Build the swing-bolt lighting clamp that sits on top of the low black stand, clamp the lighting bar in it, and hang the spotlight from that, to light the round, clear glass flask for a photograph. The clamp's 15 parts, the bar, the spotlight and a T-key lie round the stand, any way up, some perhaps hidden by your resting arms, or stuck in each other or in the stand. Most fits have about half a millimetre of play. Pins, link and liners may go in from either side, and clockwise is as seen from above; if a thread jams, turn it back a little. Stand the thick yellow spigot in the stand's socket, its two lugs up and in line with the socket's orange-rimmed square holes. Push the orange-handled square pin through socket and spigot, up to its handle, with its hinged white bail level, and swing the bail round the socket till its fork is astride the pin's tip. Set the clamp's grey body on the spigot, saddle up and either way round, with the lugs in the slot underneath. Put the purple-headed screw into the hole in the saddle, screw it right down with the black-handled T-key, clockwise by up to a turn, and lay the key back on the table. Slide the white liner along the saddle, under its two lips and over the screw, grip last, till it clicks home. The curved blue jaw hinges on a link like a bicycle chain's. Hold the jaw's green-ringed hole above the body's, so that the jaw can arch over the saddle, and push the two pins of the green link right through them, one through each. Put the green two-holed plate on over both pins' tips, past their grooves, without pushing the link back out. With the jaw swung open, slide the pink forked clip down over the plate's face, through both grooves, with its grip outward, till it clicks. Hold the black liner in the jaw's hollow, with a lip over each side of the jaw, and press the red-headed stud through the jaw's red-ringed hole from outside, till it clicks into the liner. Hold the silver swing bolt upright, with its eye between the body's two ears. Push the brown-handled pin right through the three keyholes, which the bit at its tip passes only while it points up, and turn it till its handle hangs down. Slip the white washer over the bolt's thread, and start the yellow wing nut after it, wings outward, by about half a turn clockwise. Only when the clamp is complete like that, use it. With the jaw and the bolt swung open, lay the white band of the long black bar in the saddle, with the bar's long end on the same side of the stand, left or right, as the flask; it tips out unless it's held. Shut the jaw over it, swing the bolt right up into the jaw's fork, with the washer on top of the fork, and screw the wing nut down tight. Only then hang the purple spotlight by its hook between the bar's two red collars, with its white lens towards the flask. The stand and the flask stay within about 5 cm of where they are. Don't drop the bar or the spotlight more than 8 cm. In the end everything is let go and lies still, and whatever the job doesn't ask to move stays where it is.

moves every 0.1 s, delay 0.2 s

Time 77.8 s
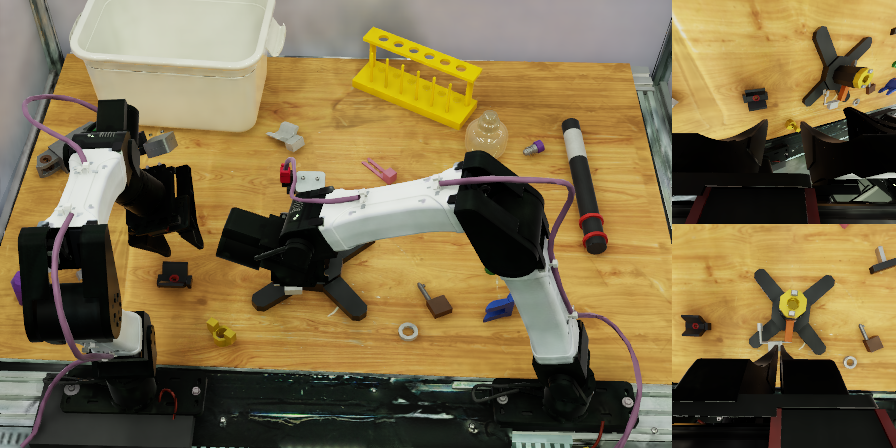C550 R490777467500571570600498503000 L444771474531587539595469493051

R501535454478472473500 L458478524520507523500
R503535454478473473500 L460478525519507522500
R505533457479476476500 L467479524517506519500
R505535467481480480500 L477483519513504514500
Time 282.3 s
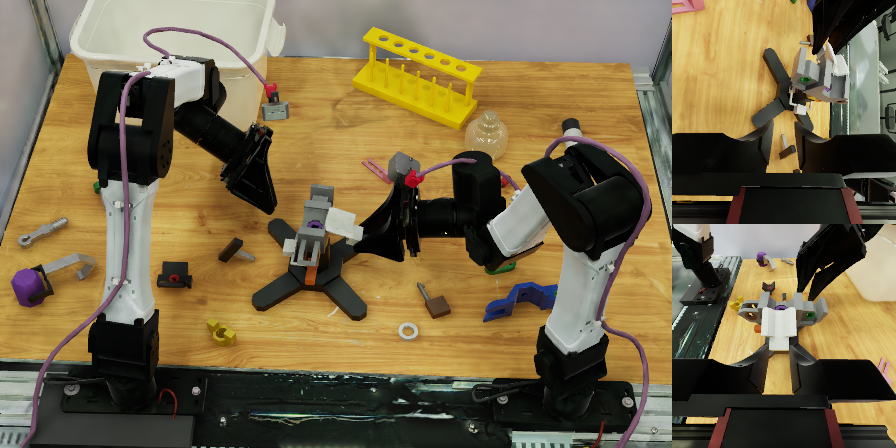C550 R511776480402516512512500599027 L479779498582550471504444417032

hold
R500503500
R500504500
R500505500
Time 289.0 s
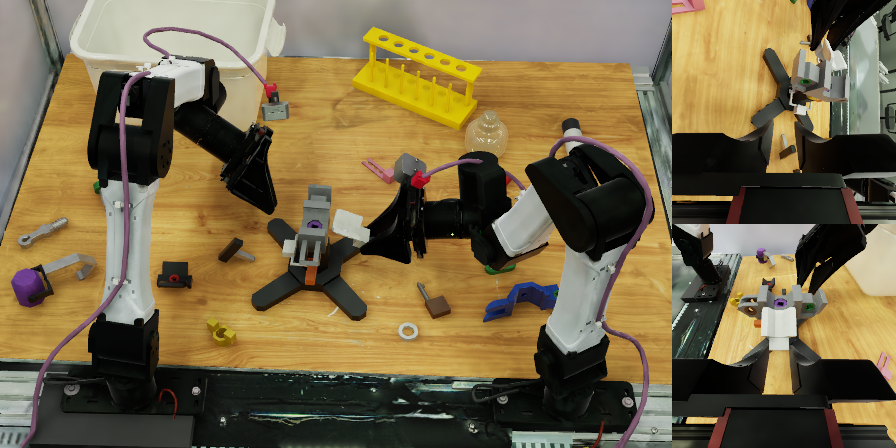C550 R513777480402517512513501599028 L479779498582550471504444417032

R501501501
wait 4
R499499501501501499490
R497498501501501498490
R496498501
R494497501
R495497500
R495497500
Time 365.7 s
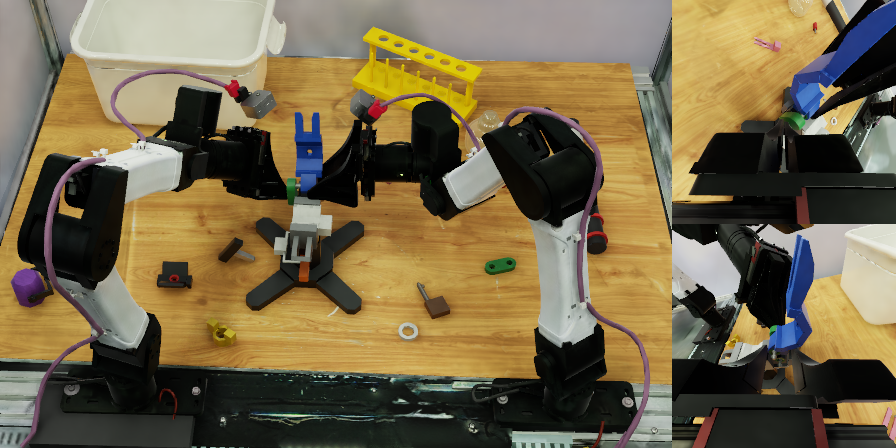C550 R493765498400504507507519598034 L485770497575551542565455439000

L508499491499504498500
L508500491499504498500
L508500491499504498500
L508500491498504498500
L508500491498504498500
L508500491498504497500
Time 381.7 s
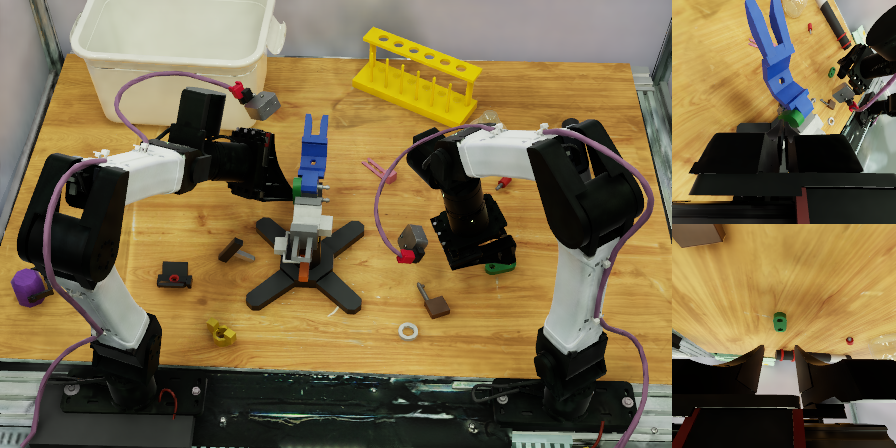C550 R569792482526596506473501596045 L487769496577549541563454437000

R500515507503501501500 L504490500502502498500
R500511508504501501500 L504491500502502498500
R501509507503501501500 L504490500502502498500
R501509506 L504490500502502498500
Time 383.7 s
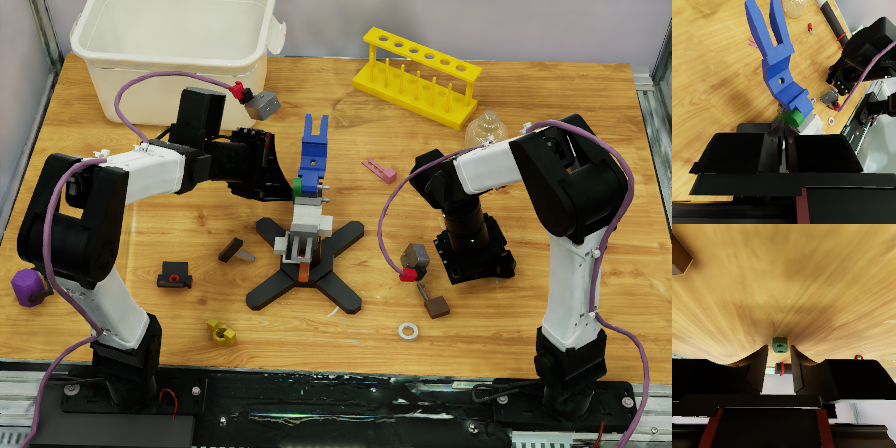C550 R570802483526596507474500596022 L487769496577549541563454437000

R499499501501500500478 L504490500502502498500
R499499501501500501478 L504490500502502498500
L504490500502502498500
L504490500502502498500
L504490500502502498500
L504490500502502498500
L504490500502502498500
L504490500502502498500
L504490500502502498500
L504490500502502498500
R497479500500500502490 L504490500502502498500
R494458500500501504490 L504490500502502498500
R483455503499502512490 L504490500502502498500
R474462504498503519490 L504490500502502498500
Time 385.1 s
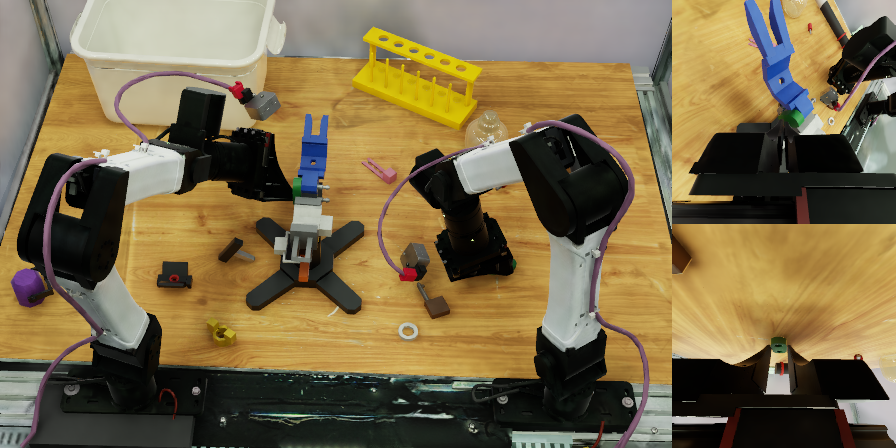C550 R570799483526596508474499596022 L487769496577549541563454437000

R470478499495504523490 L504490500502502498500
R469489495492504525490 L504490500502502498500
R465489497493504527490 L504490500502502498500
R460485501495505529490 L504490500502502498500
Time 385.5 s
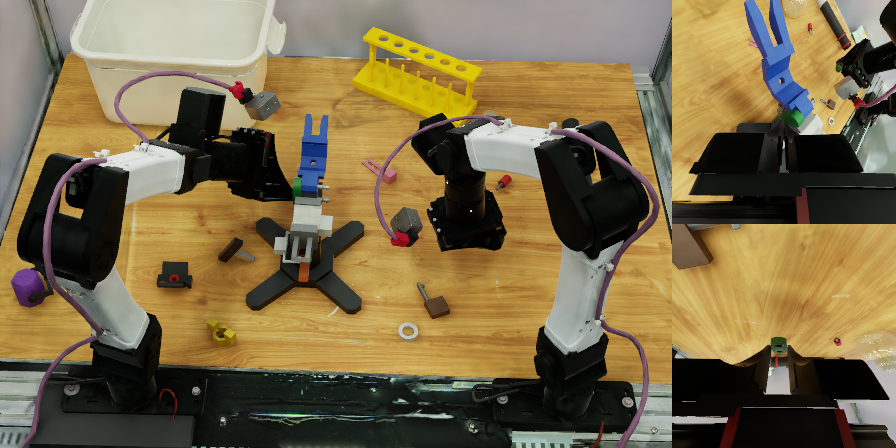C550 R562790486508599508477494597022 L487769496577549541563454437000

R458483504496505531490 L504490500502502498500
R457482504496505532490 L504490500502502498500
R456482505496506532490 L504490500502502498500
R454481508498506533490 L504490500502502498500
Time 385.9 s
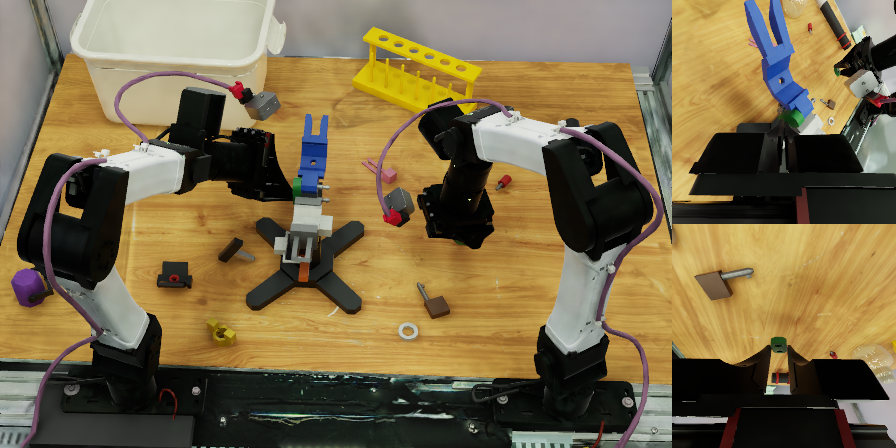C550 R553787486484599503482494598022 L487769496577549541563454437000

R451479510499506534490 L504490500502502498500
R451477512499506534490 L504490500502502498500
R451476512499506535490 L504490500502502498500
R452476511498505535490 L504490500502502498500
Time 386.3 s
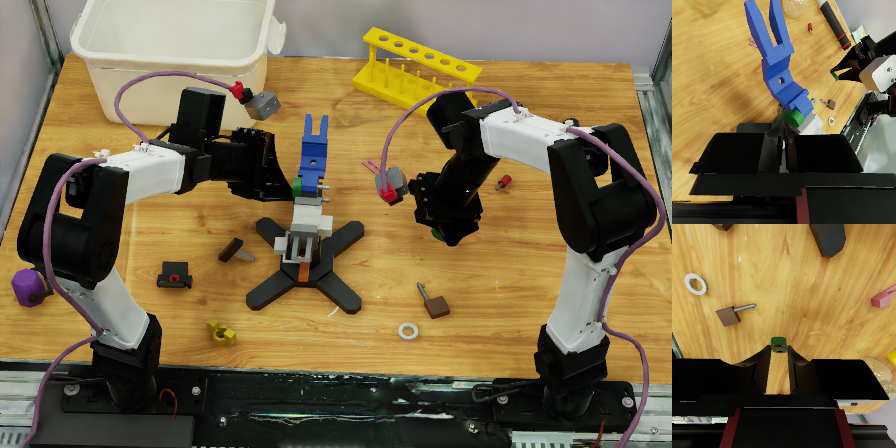C550 R543785487460591502489493599022 L487769496577549541563454437000

R452476510498505535490 L504491500502502498500
R453477508498505535490 L504490500502502498500
R453477507497505535490 L504490500502502498500
R452475508498504535490 L504490500502502498500
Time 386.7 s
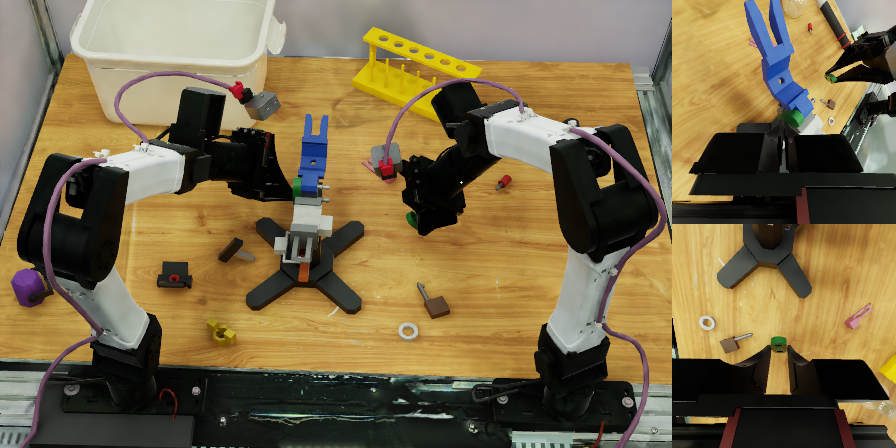C550 R532781489437578504496492600022 L487769496577549541563454437000

R453472510499504535490 L504490500502502498500
R454470510499503535490 L504490500502502498500
R456470509500502533490 L504490500502502498500
R458469510501501532490 L504490500502502498500
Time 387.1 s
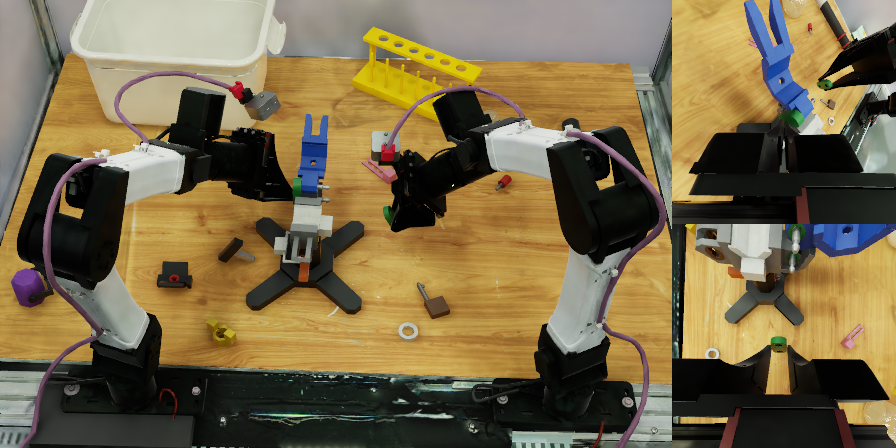C550 R522779491420559507506496600022 L487769496577549541563454437000

R467472507501500525490 L504490500502502498500
R470476505501499521490 L504490500502502498500
R473481504500498518490 L504490500502502498500
R475486502499498515490 L504490500502502498500
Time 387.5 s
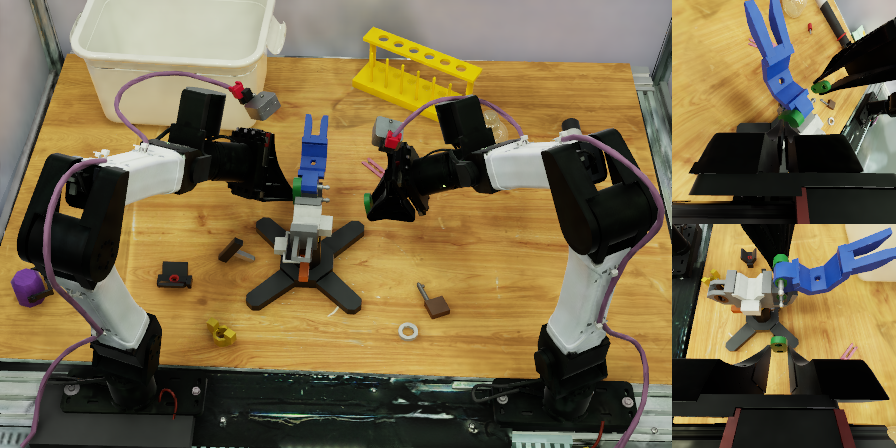C550 R514773494409540512511496599022 L487769496577549541563454437000

R478491500499497512490 L504490500502502498500
R480492500500497508490 L504490500502502498500
R482493500500497506490 L504490500502502498500
R483495499500497505490 L504490500502502498500
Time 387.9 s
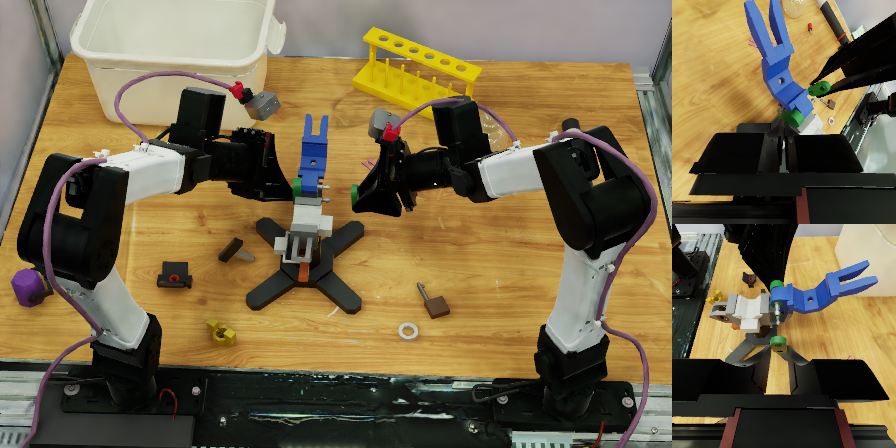C550 R509771495406531513513498599022 L487769496577549541563454437000

R484495501500498504490 L504490500502502498500
R485495503500498504490 L504491500502502498500
R488494504501499503490 L504490500502502498500
R491494505501499503490 L504490500502502498500
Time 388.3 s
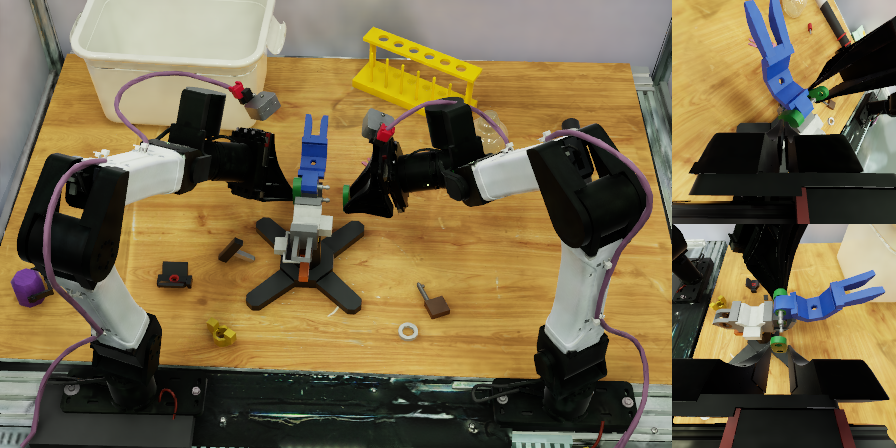C550 R506771493405530510511499599022 L487769496577549541563454437000

R492492506502499503490 L504490500502502498500
R492492506502499503490 L504490500502502498500
R492492506502499503490 L504490500502502498500
R493493505502499503490 L504491500502502498500
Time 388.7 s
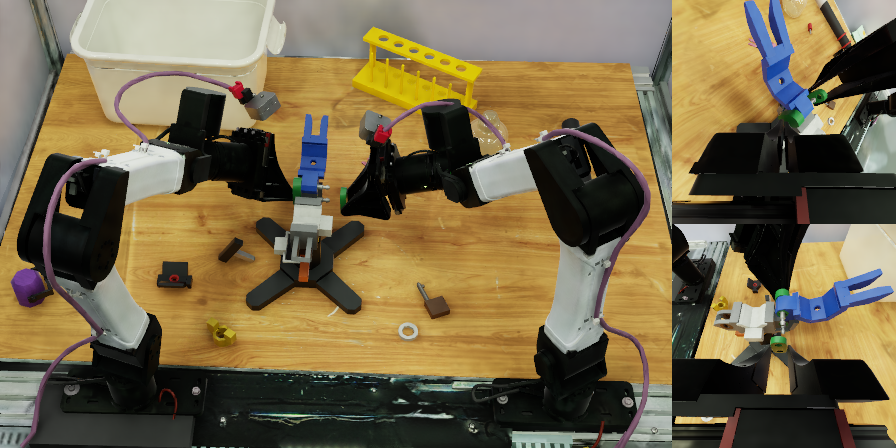C550 R505771494405529510511500599022 L487769496577549541563454437000

R495495502 L504490500502502498500
R498497500 L504490500502502498500
L504490500502502498500
L504490500502502498500
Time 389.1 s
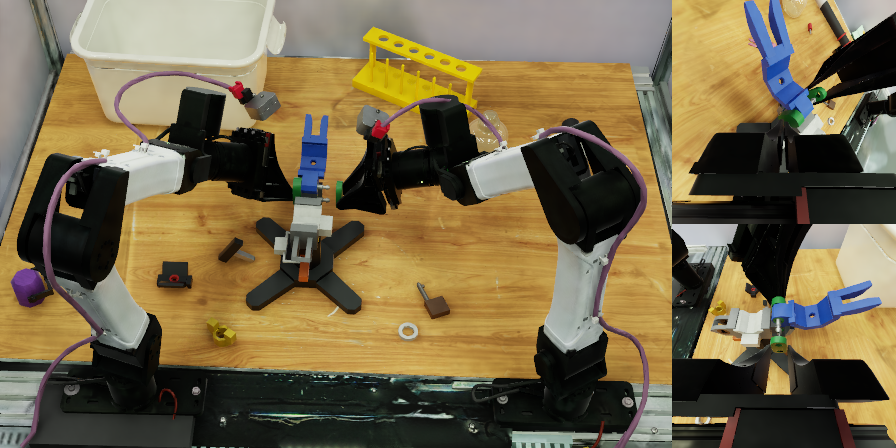C550 R504770495404527511511498599022 L487769496577549541563454437000

L504490500502502498500
L504490500502502498500
R498500499 L504490500502502498500
R497500499 L504490500502502498500
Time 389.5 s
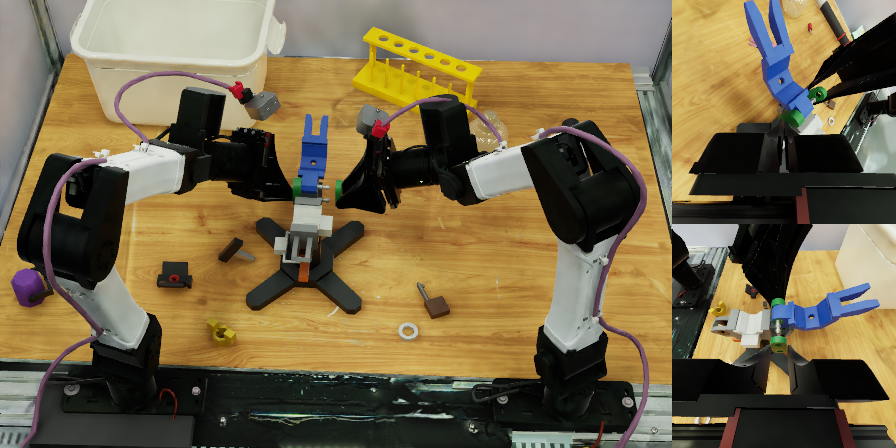C550 R504770495404527510510498599022 L487769496577549541563454437000

R495500499499499501490 L504490500502502498500
R494501499 L504490500502502498500
R496501500 L504491500502502498500
R498500500 L504490500502502498500
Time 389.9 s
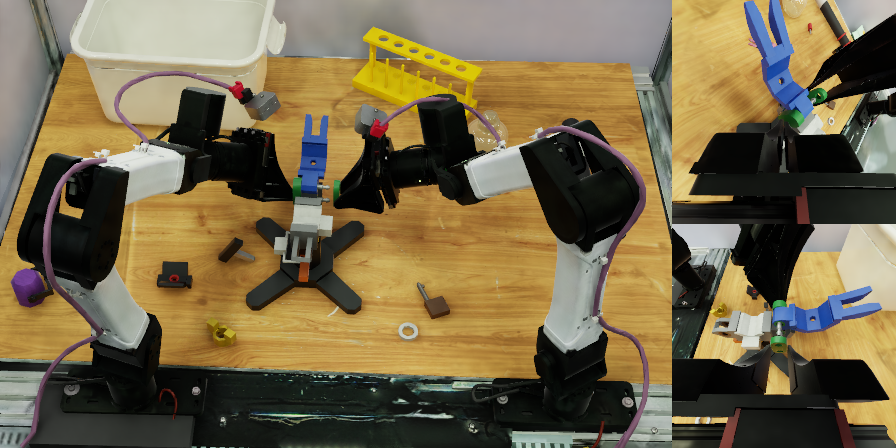C550 R503770495404527509509499600022 L487769496577549541563454437000

L504490500502502498500
L504490500502502498500
L504490500502502498500
L504491500502502498500
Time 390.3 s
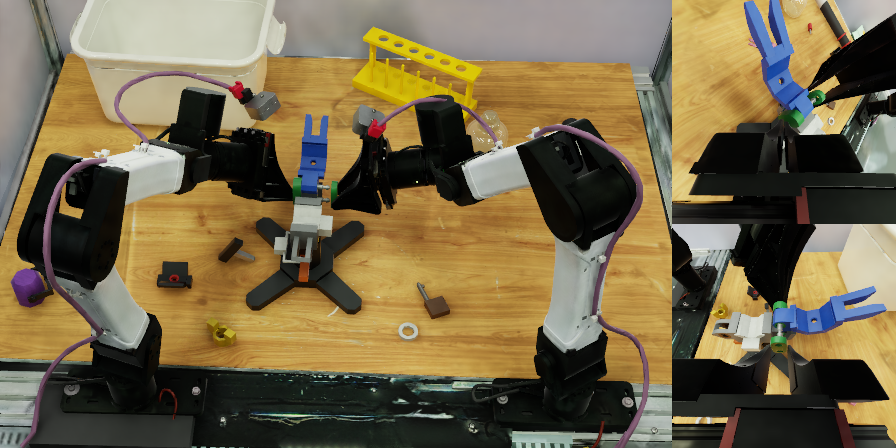C550 R502769495404526509509499600022 L487769496577549541563454437000

L504490500502502498500
L504490500502502498500
L504491500502502498500
L504490500502502498500
L504490500502502498500
L504490500502502498500
L504491500502502498500
R500500501 L504490500502502498500
L504490500502502498500
R499500501 L504490500502502498500
R497500501 L504490500502502498500
R496500501 L504491500502502498500
R495501501 L504490500502502498500
R495503501 L504490500502502498500
R495504502 L504490500502502498500
R494503502 L504491500502502498500
R495503501 L504490500502502498500
R495503501 L505490500502502498500
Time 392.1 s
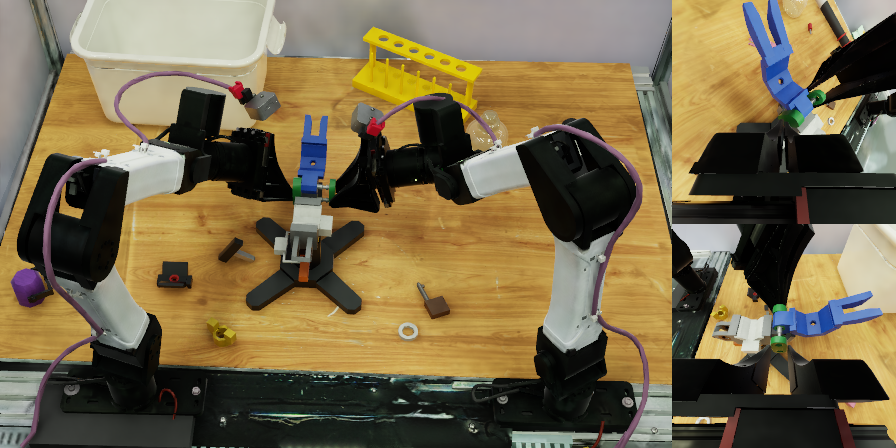C550 R501769495404526509509499600022 L487769496577549541563454437000

R495503501 L505490500502502498500
R495503501 L505490500502502498500
R495503501 L505490500502502498500
R495503500 L505490500502502498500
R496501501 L504490501502502498500
L504491501503502498500
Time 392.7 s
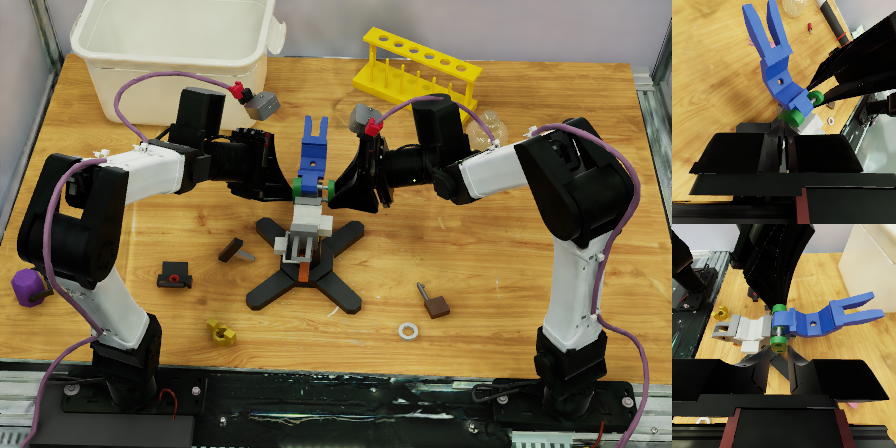C550 R500770495404526509509500600022 L487769495577549541562454437000

L504491501503502498500
L504491501503502498500
L504491501502502498500
L504491501503502498500
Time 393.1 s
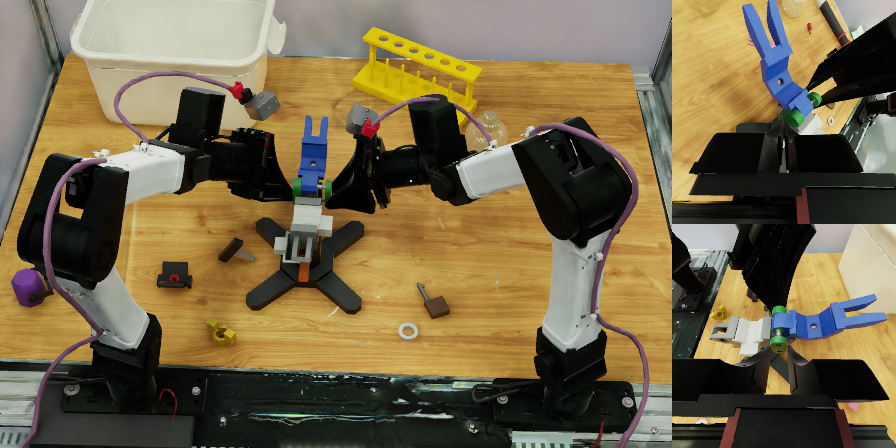C550 R499770495404526509509500600022 L487769495577549541562454437000

R499500501 L504491501503502498500
R497500500 L504491501503502498500
R496500501 L504491501502502498500
R495500501 L504491501502502498500
R497500501 L504491501503502498500
L504491501503502498500
L504491501502502498500
L504491501502502498500
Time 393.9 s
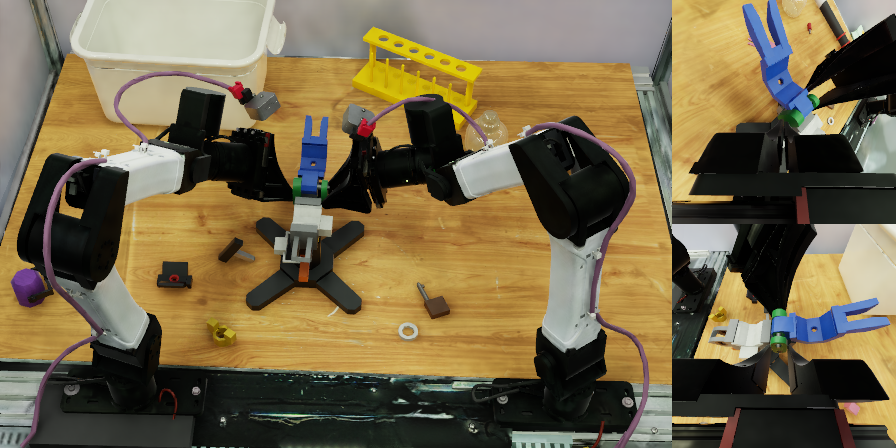C550 R498770495404526509509499600022 L487769495577549541562454437000

L504491501502502498500
L504491501503502498500
L504491501503502498500
L504491501502502498500
R500500500501500500514 L504491501502502498500
R500500500501500500510 L504491501502502498500
R500500500501500500509 L504491501503502498500
L504491501503502498500
R501502499 L504491501502502498500
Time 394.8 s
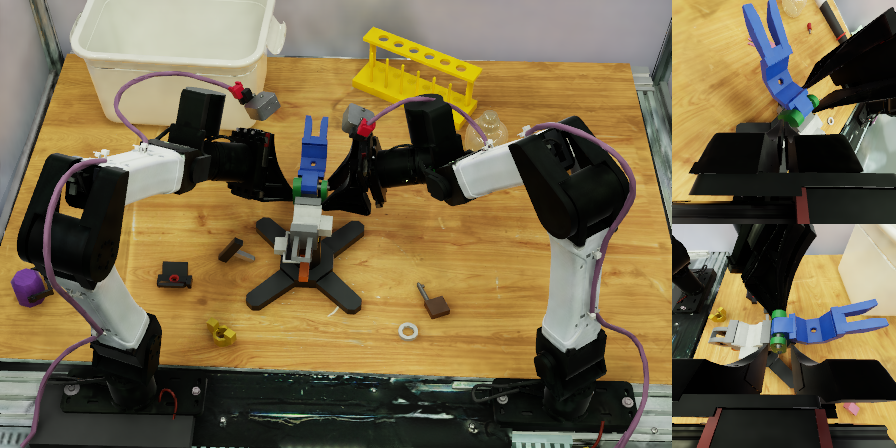C550 R498769495404526509509499600032 L487769495577549541562454437000

R501502499 L504491501502502498500
R501502499 L504491501502502498500
R501502499 L504491501503502498500
R501502499 L504491501503502498500
R501502499 L504491501502502498500
R501502499 L504491501503502498500
R500502499 L504491501503502498500
R501502499 L504491501502502498500
R501502499 L504491501503502498500
R500502499 L504491501502502498500
R500502499 L504491501502502498500
R500502499 L504491501502502498500
R501502499 L504491501503502498500
R501502499 L504491501503502498500
R501502499 L504491501502502498500
L504491501503502498500
L504491501503502498500
R501502499 L504491501503502498500
L504491501502502498500
L504491501503502498500
R503501500 L504491501502502498500
R506500500 L504491501503502498500
R509500500 L504491501503502498500
R508499499 L504491501502502498500
R509495500 L504491501502502498500
